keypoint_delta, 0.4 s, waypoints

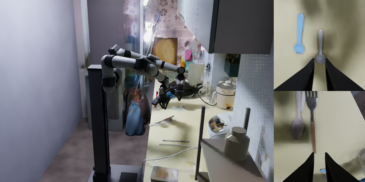R 212 784 1763, 14 99 11, -67 1 74, 19. L 366 803 1992, -1 100 1, 12 -1 99, 19. Base. Camera 882, 0 34 94, 100 0 0

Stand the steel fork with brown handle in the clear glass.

R517515498484503481477502487 L500500500501500506500500497 B500500500
